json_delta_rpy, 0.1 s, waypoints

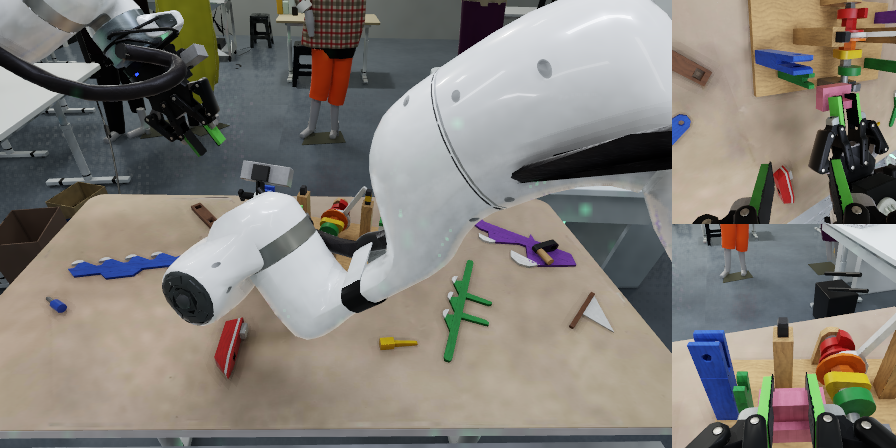R 513 71 136, 93 -24 -29, -24 -97 4, 26. L 553 217 259, -11 -52 -85, -12 -84 53, 44. Camera -75 5 557, 79 -3 -61, -2 -100 2

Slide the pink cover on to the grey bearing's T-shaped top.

{"right": {"position": {"x": 0.7, "y": -2.2, "z": -14.9}, "rotation": {"roll": 0.5, "pitch": -1.5, "yaw": -0.5}, "grip": 0.01}, "left": {"position": {"x": 0.7, "y": 0.0, "z": -0.5}, "rotation": {"roll": 0.1, "pitch": 0.2, "yaw": 0.0}}}
